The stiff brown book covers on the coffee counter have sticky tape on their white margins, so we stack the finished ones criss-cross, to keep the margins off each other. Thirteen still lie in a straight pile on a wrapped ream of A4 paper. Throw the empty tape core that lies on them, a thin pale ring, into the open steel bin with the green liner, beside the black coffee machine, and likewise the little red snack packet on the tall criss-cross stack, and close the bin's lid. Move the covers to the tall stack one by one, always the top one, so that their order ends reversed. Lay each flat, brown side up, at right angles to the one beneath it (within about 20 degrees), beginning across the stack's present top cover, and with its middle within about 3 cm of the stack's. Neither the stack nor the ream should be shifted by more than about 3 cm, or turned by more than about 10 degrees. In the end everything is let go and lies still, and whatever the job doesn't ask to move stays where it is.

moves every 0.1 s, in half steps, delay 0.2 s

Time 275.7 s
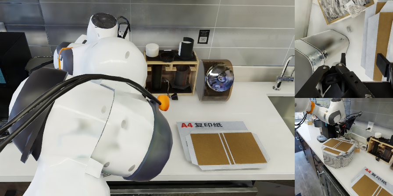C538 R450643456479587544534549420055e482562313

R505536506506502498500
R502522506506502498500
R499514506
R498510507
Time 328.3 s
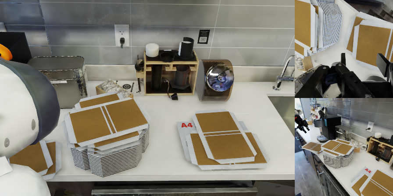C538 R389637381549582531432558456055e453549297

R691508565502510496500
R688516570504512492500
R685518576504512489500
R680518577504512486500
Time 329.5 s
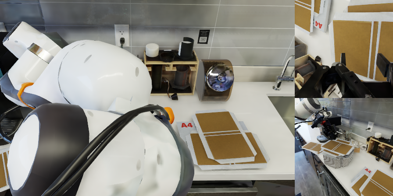C538 R470636415555581521425559471055e490561297

R670510593503514482500
R665520589503514482500
R661530588502514483500e493528576
R653550581500512484500e503540578
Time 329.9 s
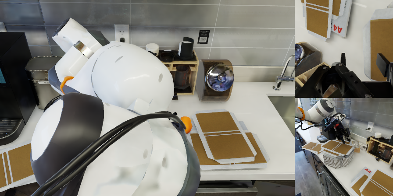C538 R497638428559579518424561478055e492564302

R648568575500510484500
R637586568499510486500
R628606563498508488500
R618626561498506491500
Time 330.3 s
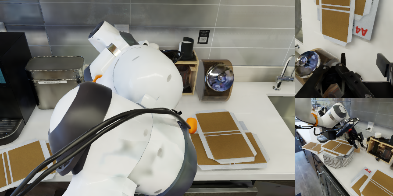C538 R521643438564575515426566485055e493570311

R614638559496506493500
R605644558498506494500e524606582
R598646556498506494500e515610584
R568634548496502493500
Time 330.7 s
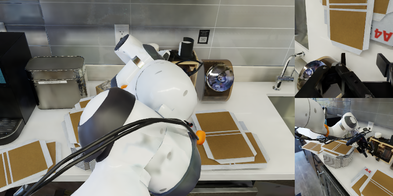C538 R542655445568573512428569490055e498580320

R539624538495500494500
R510592528495498494500
R495566519496498495500
R487544513495496494500
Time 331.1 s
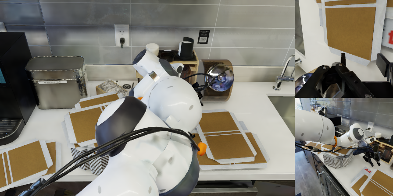C538 R554671450568572510428569493055e501591327

R486532509495496494500
R487532506495496494500
R487534503495496494500
R488534502495496494500
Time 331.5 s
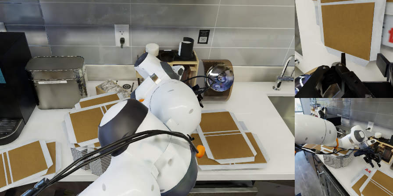C538 R555673452568572510428569493055e501594330

R492526499
R495514497
R499502496
R501494494
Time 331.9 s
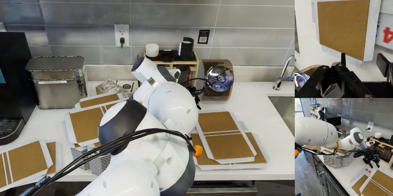C538 R553678453570571510430570489055e500596331

R501494494
R501494494
R501494494
R501494494
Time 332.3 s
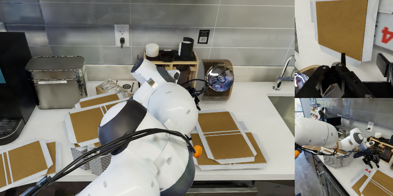C538 R553678453570571510430570489055e500596331

R501494494
R499494496
R499496496
R497500497
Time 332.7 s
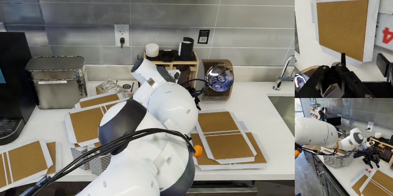C538 R553678452570571509430571490055e500596331

R497502497
R497502497
hold
hold
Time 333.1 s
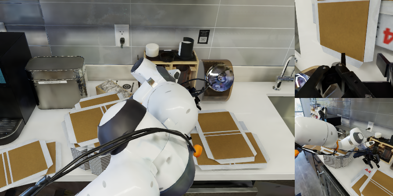C538 R553677452570570509430571490055e500596331

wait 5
R503516503
R508532506
R512542508
R516550510
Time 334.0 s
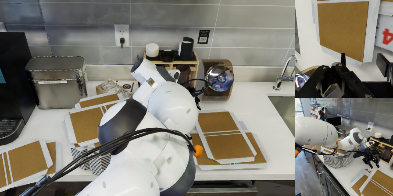C538 R553678452570571509430571490055e500596331

R518552516
R519550520
R515542521
R512540518
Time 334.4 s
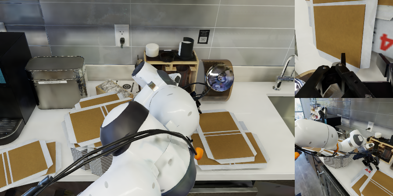C538 R554681451570570508430571490055e501597331

R511538517
R511532514
R510528512
R510524512
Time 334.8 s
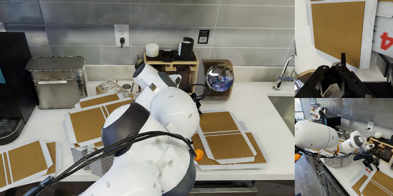C538 R555683452570571509430571490055e501599332

R509522511
R506514508
R502514506
R501514504
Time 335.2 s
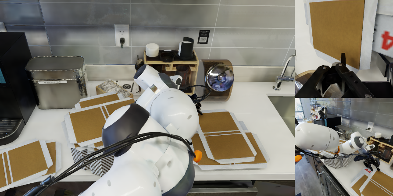C538 R556685453570570509430571491055e501601333

R500510503
hold
hold
hold
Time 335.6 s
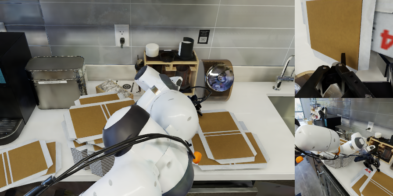C538 R556687453570571509430571491055e501602333

R500500500500500500460
R500500500500500500460
R500500500500500500460
R500498500500500500460
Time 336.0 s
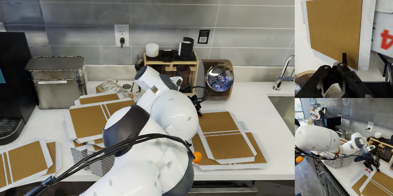C538 R556687453570571509430571491047e501602333

R500498500500500500469
R500498500500502500478
R499500498501502502479
R497502497500502503479
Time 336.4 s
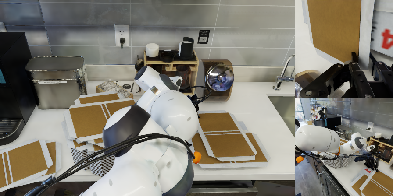C538 R556686454570570510430571490021e501602334

R499502496500502503480
R499502496
R499502496
R499502496
R499502496
R497502497
R497502497
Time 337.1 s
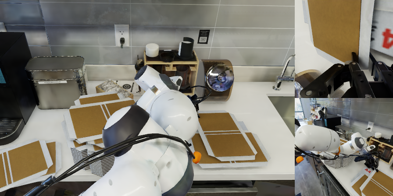C538 R557686454570570510430571490021e501602334

R497504497
R497504497
R499482496
R500460497
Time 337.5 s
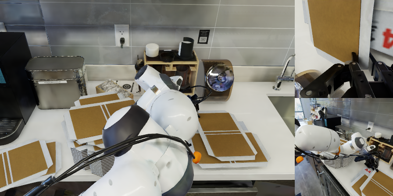C538 R557686454570571510430571491021e501602334

R509428498
R514398499
R528376500
R540364501499498496483
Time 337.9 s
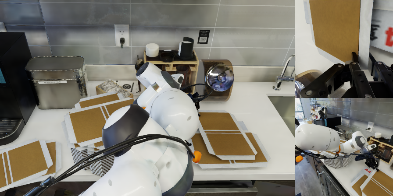C538 R557683454569572509428569491019e501601333

R554366502499498496485
R561370504498498494488e483466496
R557378500498498494491e482466497
R549382496498498494493
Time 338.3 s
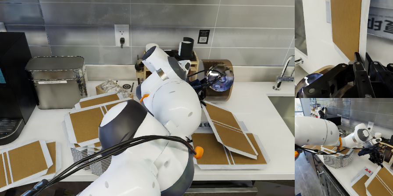C538 R563667454568573509428569492009e500597332

R530392493499498493495
R515398490499498493500
R508418491498498491500
R504434492498496491500
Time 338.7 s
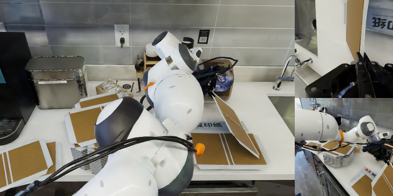C538 R569655454567574509427568492004e499594331

R502450493498496491497
R501458494498496491497
R501462494498496491497
R499462496498496491497
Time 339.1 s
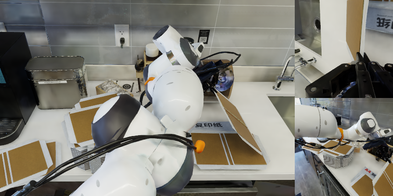C538 R570650453567574509427568493004e498592331

R499464496498496491497
R499474496496498493497
R501486494498498494497
R500496497
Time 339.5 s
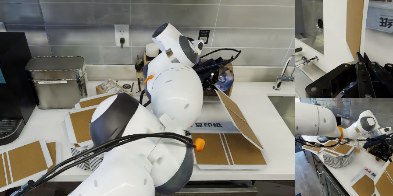C538 R570646453568572509428569492004e498591330

hold
R504504502
R503502503
R501502504
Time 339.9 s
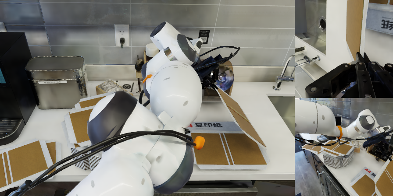C538 R570645452570571509430570490004e497589329

R499502506
R499502506
R499502506
R501502504
R501502504
R487478503
R473454502
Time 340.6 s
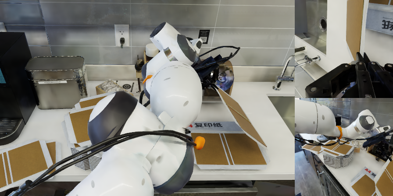C538 R570645452570571509430571490004e497589329

R439426499500500503497
R411402490498498504497
R377402483496496508497
R355412475493494511497
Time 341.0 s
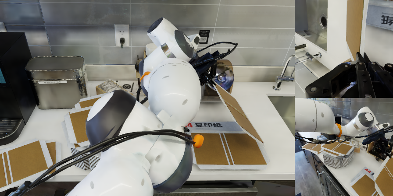C538 R566640454570571511430570491004e496587329

R345426467490492510497e441408460
R346436464490492510497e438412460
R347440460489492509497
R350440460491492508497
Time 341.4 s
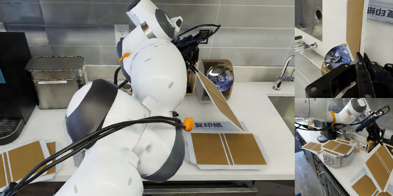C538 R545626455565575514426566488004e491578326

R346446461491492508497
R347450463492492509497
R346460464494494508497
R346468464494494508497e431448474
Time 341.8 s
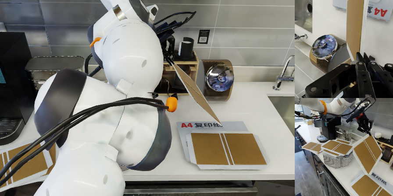C538 R521617454560578516424562482004e483569322

R344478465494494505497e428452476
R343482467494494502497
R342488470494494499497
R341492471497494500497
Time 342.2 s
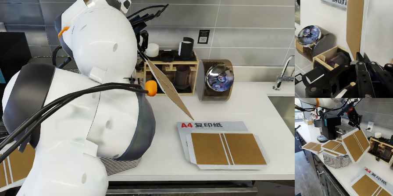C538 R496613452555581519422558477004e475563320

R341498471497492500497
R342500472496492501497
R355510472496494501497
R366522476496494501497e446488503
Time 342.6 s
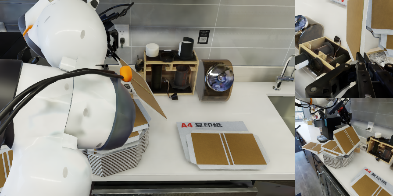C538 R471613450554581521423558472004e468560320

R406546477e457490502
R442566478
R454576473500502497497
R450584471502502496497
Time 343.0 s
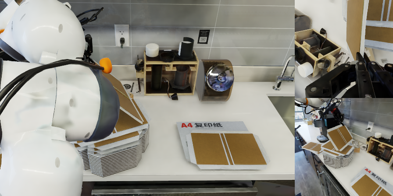C538 R451618447553582523425557468004e462560321

R445584471504502492497
R443584472505502488497
R446594472504502492497
R451602476
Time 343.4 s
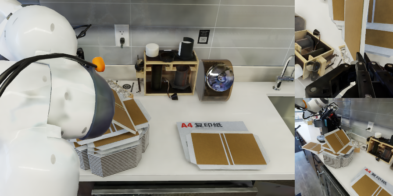C538 R444629444556579523427561469004e460560322

R463600481501502502495
R472600485498502504494e489512522
R478596489498502507493e495514522
R484592493496504508492
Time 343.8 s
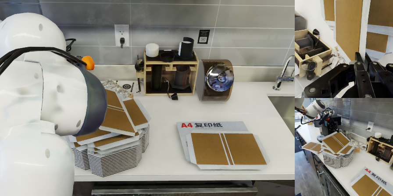C538 R438638441562574526432567471008e457560323

R491584495495504509491
R495578497495504509490
R496566498495502512490
R494556499495502512490
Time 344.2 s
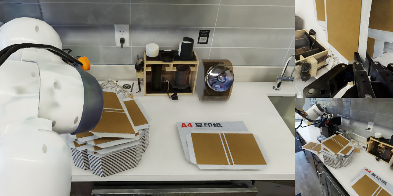C538 R436645440563573527433568472011e456561325

R494546499496502511490
R494540499496502511490
R494540499496502511490
R494540499495502509490
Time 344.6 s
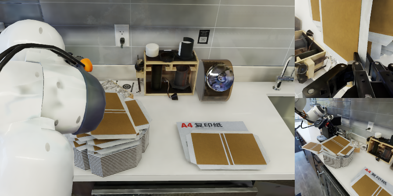C538 R436648440562574526432568471013e456562326

R494536499495502509490
R493532498496502508490
R493524498496502508490
R493516498497502505490
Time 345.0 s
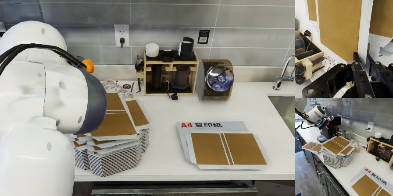C538 R436650440561575526431567471014e457562327

R495512497
R495512497
R495510497
R496508498
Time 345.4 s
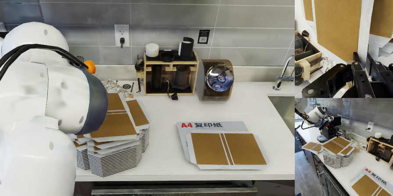C538 R436651440561575526431566471015e457563327

R496504498
hold
hold
hold
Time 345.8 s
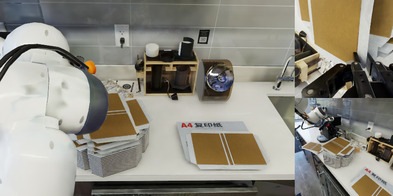C538 R436653440560576525429564471015e457563328

hold
hold
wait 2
R499498498500500500540
R499496498500500500540
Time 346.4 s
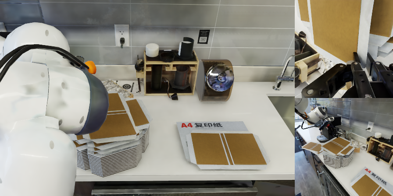C538 R435653440559577524429564471015e457563328

R497486497500500500539
R501464504503498495528
R495428504505498493519
R491398502505498493509
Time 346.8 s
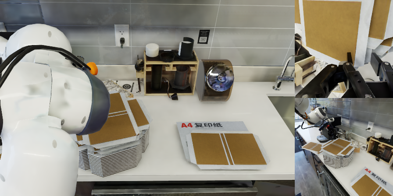C538 R434655439557579522427561470041e458563328

R463390474505496491500
R437388446504492489500
R408420410504490486500
R391448388504490483500
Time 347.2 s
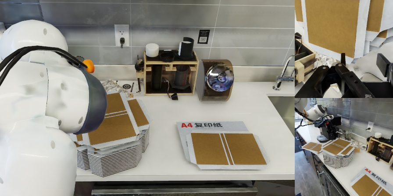C538 R429649438555580522425559471056e456562327

R387474376507490481500e423450423
R386490371509492480500e423458429
R389498376510492481500
R395502382513494481500
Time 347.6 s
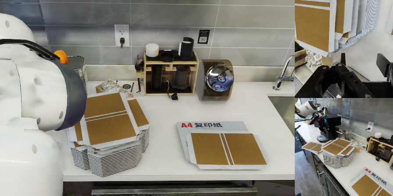C538 R408645423554581523426559467056e449558321

R398514392512494483500
R399526400513494484500
R399542410511494485500
R398558418511494488500
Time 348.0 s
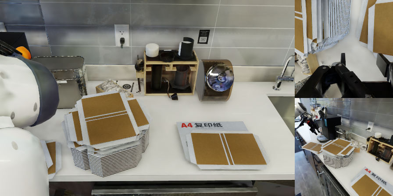C538 R388649403557578526430563465056e440557319

R401572431511492488500e436544551
R400580442511492491500e428556554
R400582451511492491500
R396580453512494493500
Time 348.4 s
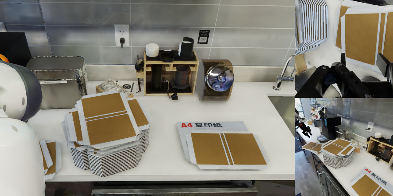C538 R370661386559576528434565463056e431561324

R395580457512494493500
R393580459513494494500
R417576478512496495500
R443574498512496495500
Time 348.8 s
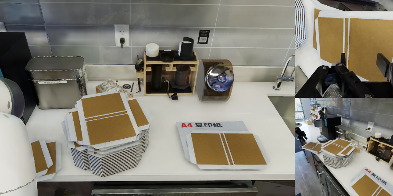C538 R355676373560574531437567462056e419571331

R475560523510498497500
R496546539512498498500e478530511
R507530546510498500500e492514506
R507520549511498501500
